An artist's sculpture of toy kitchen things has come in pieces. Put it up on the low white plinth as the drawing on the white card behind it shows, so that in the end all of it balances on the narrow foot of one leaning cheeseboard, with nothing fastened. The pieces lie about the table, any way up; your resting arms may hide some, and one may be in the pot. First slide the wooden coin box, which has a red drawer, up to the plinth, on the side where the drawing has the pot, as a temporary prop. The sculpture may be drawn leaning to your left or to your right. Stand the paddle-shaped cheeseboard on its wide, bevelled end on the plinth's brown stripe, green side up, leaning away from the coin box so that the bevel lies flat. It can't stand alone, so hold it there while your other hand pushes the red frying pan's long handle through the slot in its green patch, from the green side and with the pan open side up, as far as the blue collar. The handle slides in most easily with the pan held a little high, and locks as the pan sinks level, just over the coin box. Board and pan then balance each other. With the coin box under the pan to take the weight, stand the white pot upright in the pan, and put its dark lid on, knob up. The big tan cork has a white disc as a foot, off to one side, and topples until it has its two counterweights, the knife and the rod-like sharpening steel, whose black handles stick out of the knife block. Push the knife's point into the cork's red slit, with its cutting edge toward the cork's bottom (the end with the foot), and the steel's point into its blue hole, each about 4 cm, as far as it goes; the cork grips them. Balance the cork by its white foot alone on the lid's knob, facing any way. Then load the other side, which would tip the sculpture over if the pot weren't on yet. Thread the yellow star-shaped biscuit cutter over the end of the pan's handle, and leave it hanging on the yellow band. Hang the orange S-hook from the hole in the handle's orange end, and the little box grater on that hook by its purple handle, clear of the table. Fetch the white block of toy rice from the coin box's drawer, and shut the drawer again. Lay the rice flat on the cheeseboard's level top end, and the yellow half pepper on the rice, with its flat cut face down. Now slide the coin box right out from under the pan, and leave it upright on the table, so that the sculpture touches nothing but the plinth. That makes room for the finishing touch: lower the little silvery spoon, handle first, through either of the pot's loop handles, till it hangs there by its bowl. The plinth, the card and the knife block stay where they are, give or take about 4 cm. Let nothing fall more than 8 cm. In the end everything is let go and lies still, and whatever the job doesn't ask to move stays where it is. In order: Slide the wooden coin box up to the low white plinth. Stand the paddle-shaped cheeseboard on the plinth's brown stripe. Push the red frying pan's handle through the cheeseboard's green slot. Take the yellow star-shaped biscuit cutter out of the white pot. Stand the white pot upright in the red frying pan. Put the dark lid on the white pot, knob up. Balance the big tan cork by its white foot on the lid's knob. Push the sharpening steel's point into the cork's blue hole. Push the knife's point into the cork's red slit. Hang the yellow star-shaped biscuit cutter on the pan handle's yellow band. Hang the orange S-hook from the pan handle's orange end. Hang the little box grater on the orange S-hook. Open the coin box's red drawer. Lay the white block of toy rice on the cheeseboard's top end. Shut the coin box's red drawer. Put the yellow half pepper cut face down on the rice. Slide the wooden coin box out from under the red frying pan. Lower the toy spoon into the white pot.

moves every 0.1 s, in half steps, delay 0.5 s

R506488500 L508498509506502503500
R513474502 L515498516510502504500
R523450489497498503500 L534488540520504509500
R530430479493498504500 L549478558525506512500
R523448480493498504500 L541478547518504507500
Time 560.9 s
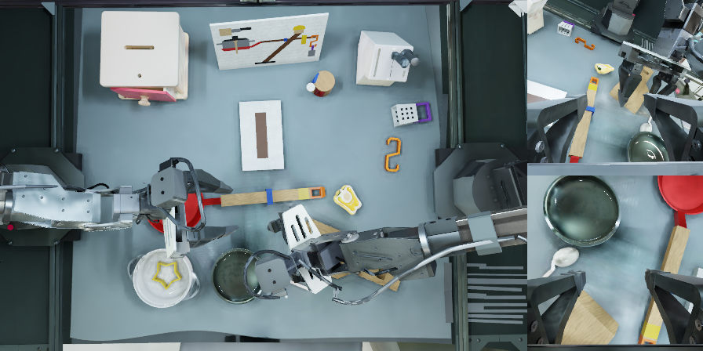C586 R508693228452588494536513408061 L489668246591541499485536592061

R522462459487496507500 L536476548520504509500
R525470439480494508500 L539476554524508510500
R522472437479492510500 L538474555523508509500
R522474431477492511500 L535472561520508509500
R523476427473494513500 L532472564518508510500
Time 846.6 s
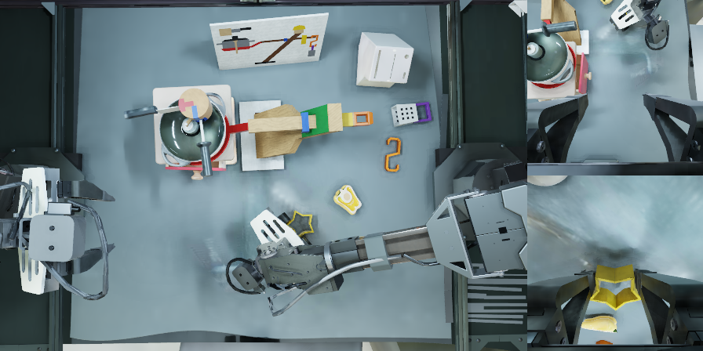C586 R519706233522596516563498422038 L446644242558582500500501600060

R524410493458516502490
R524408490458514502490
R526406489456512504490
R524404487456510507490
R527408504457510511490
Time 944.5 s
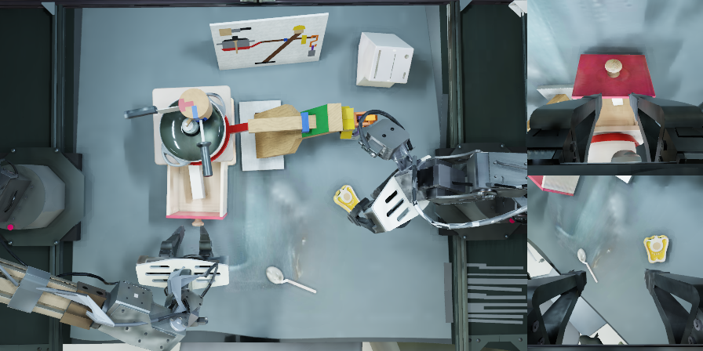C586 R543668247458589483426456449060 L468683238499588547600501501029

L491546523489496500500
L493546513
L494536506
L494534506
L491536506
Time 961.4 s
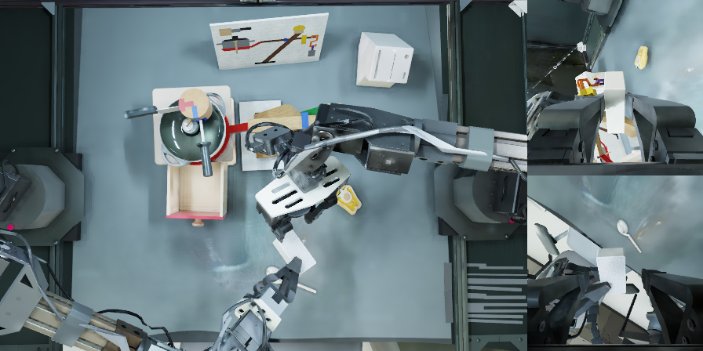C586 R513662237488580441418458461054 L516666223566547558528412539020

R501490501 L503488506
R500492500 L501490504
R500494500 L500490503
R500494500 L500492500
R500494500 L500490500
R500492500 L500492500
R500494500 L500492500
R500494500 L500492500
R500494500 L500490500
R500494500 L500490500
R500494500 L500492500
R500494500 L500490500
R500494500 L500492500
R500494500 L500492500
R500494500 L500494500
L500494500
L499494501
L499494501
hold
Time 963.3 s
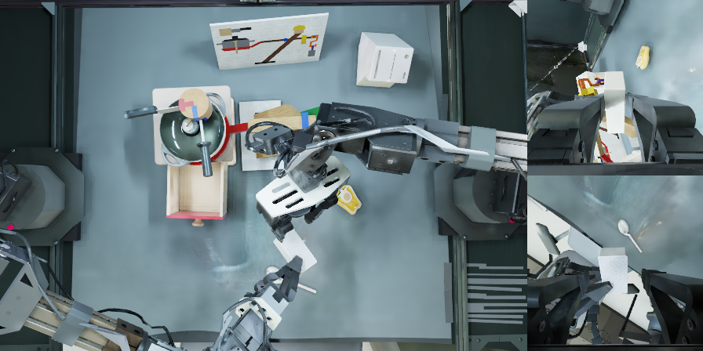C586 R513661237487580441419457460054 L516665224566547558528412539020

hold
hold
hold
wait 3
R500508494500498500500
R499512490
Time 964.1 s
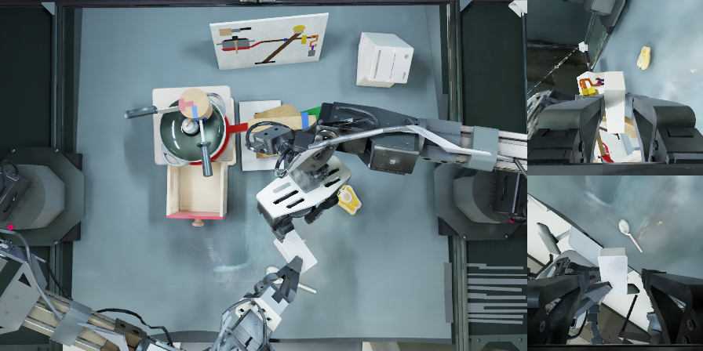C586 R513661237487580441419457460054 L516664224567547558527412540020

R500522480500496500500
R499532476
R503532475499494496500
R504534476499494496500
R506534477499496496500
R504536479499496496500
R506532480500496494500
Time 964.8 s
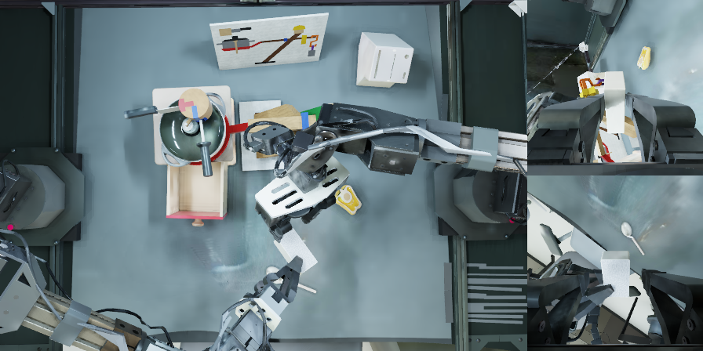C586 R512662236484579441421455460054 L516664224567547558527412540020

R506532480499496493500
R506532483499496493500
R506528483499498493500
R507524487
R507520493
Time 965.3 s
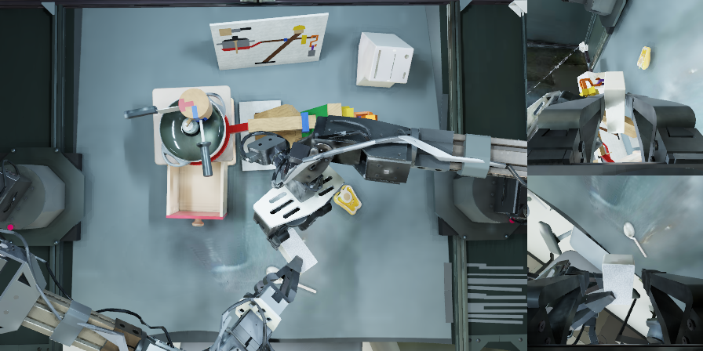C586 R511665233485579441422454458054 L516664224567547558527412540020

R507518493
R507518493
R507516493
R507516493
R507516493
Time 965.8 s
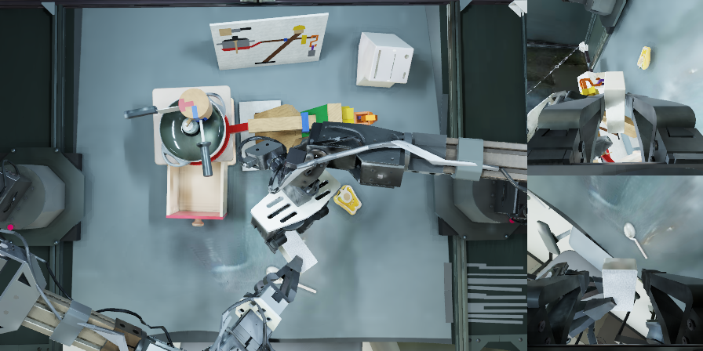C586 R511666232485579441422454458054 L516664224567547558527412540020

R507516493
R507512493
R507510496
R506508494
R506510494
R507508496
R506508497
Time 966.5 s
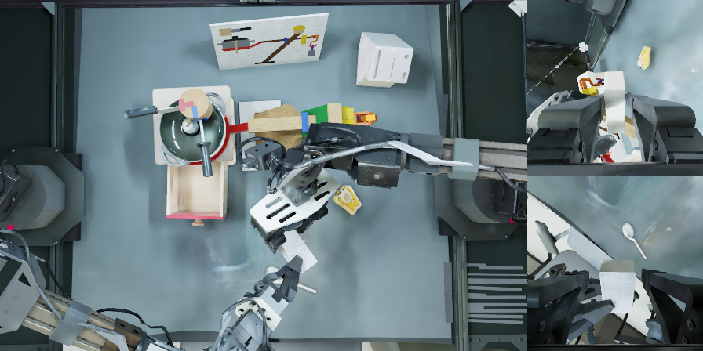C586 R511668232486579441421455458054 L516664224567547558527412540020

R506508494
R506508494
R506510497
R504508496
R504508496
R504506496
R504506496
R506508494
R504508496
R506506494
R506508494
R506510494
R507508493
R506508494500500500460
R504506493500500500460
R504504496500500500460
R506502494500498500464
R504502496500498500464
R504502496500498500464
R504502496
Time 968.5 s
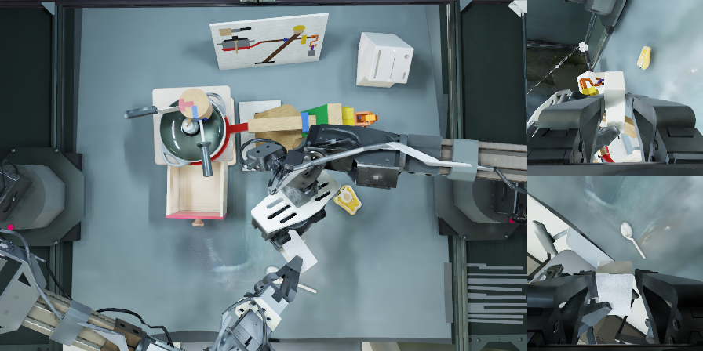C586 R511669232487579440421455458037 L516664224567547558527412540020

R504502496
R504502496
R504502496
R504502496
R504502496
R504500496
R506502494
R504502496
R504502496
R504502496
R504502496
R504502496
R504502496
R504502496
R504502496
R506502497
R504502496
R504502496
R504502496 L501500499500500500522
R504502496 L501500499500500500522
R504502496 L500500500500500500518
hold
L499506499
L499506499
L499506499
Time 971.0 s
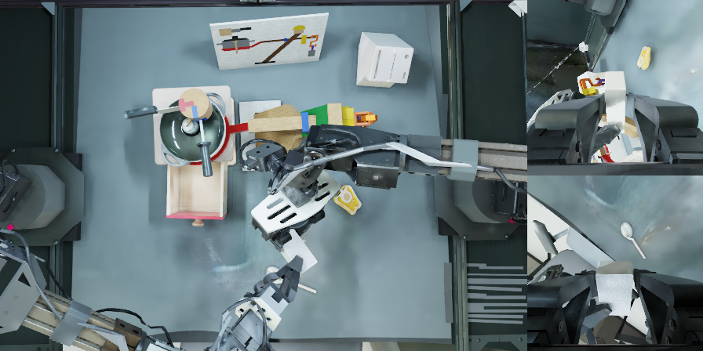C586 R511669232487579440421455458036 L516664224567546558527412539039

L499506499
L499506499
L499506499
L499506499
L499506499
L499506499
L499506499
L499506499
L499506499
L499506499
L499506499
L499504499
L499506499
L494502494
L487498490
L475490477
L465486464
R500496508501502499490 L447502452500504511500
R503494517503504497490 L434520447503506520500
R507484533506508494490 L430538454505506528500
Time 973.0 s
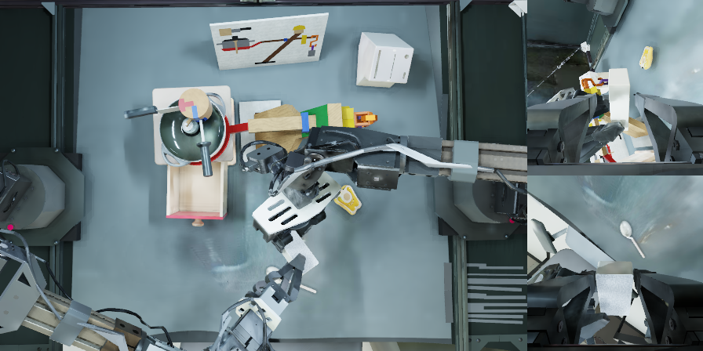C586 R512669231487579440421455457036 L515663224567545559526412539041

R507474550509510492490 L428550458505506531500
R504470561507512493490 L435554466505506531500
R505466568510514493490 L434554470507506533500
R509462572511516492490 L430554471507506533500
R512462572513516490490 L430550471507506533500
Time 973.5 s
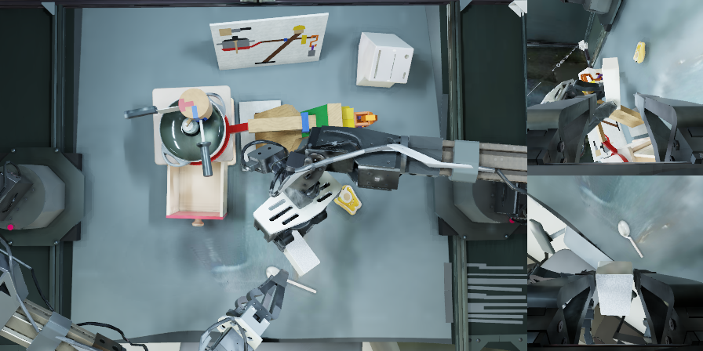C586 R513669232489580442420458457036 L506662217564549559533413537041

R515462572513518490490 L425550473507508533500
R518462575514518489490 L421552477508508534500
R518464569513518490490 L428546478508508531500
R521466572513520490490 L425546481510508533500
R525466574511520489490 L420546484511508534500
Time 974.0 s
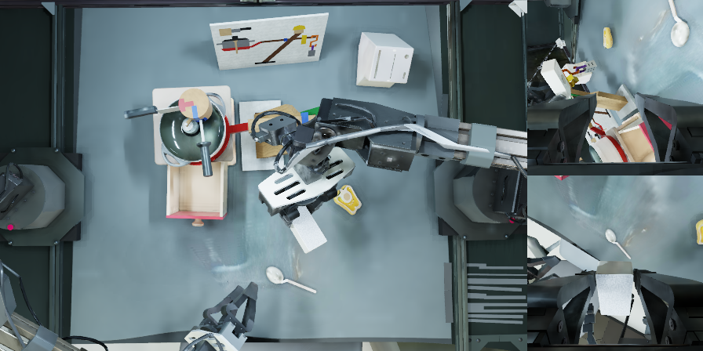C586 R516663245491585448414467462036 L493672211555559559553421531041

R522468568511520489490 L425542484510506533500
R521476569513520490490 L422540487510508533500
R519484571514520489490 L417542492512508535500
R516488562511518492490 L428538492508506531500
R516494568513518490490 L443534508510508535500
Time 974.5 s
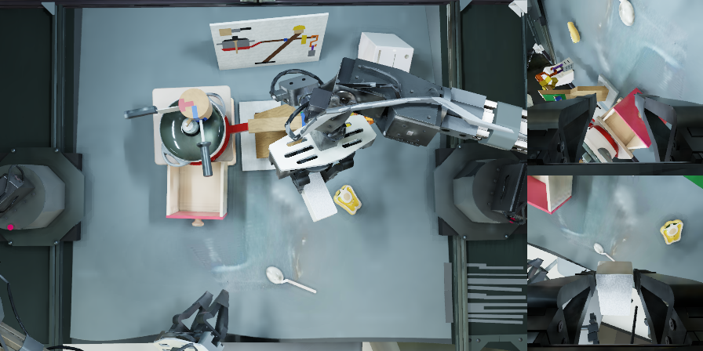C586 R522656260494591458406480471036 L477680207544566561572433521041

R519502574513518487490 L455536525511510540500
R522506582514520486490 L480536551510510544500
R525510585514522486490 L502534568508508545500
R516510562509516489490 L508526557505502531500
R512508550507514490490 L509526558503502531500
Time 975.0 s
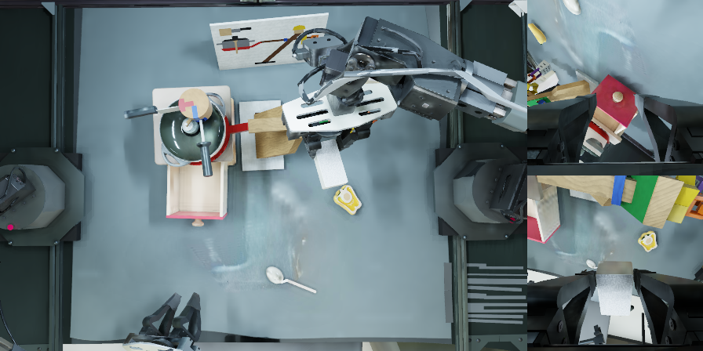C586 R527654273496594467402490481036 L464687206533570563586450511041

R510508544507514490490 L507528555503506534500
R510506541506512492490 L505528554503506531500
R507506533503510494490 L505526551501504527500
R503504523503506497490 L500526542500504525500
R500504517503506497490 L497524534498502524500
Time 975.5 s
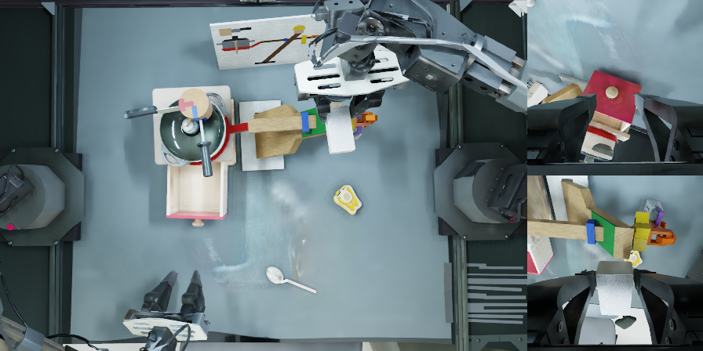C586 R531654284500597474401498490036 L465690216520573566595470504041

R497504514 L494522531498502521500
R498504513 L493522527498502518500
R498504513 L491520517498502516500
R498504513 L491518514498500513500
R498504513 L491518514498502513500
